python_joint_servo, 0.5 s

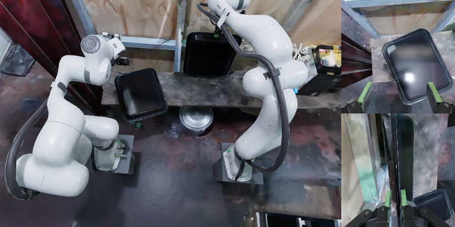R joints 29 15 -11 -82 3 95 111, 593 -189 388, -3 0 -100, -100 2 3, 14. L joints -2 -62 -12 -161 -5 126 -4, 346 333 376, 45 3 -89, -1 -100 -3, 86. Camera -291 18 1220, 41 1 -91, 8 -100 2
right.servo_j([0.504, 0.264, -0.197, -1.424, 0.056, 1.652, 1.935])
right.gripper.move(0.014)
left.servo_j([-0.035, -1.088, -0.201, -2.804, -0.089, 2.192, -0.078])
left.gripper.move(0.086)

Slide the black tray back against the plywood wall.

right.servo_j([0.444, 0.487, -0.198, -1.098, 0.104, 1.524, 1.881])
right.gripper.move(0.029)
